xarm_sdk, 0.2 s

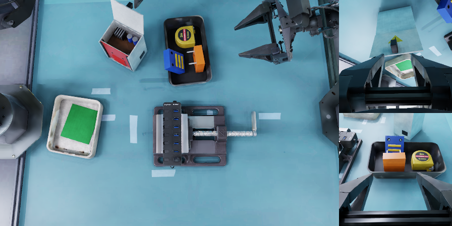R 181 -160 122, -10 92 -38, 99 11 1, 64. L 258 112 200, -28 21 -94, -66 -75 3, 39. Camera -152 4 806, 22 3 -98, 0 -100 -3
right.set_servo_cartesian([181.4, -159.7, 122.4, 178.8, -67.8, 97.5])
right.set_gripper_position(783)
left.set_servo_cartesian([258.2, 111.5, 200.4, 178.1, 20.3, -41.6])
left.set_gripper_position(468)

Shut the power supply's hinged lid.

right.set_servo_cartesian([181.5, -159.7, 122.5, 178.6, -67.8, 97.7])
left.set_servo_cartesian([280.1, 99.4, 197.5, 180.8, 23.1, -30.7])
left.set_gripper_position(481)
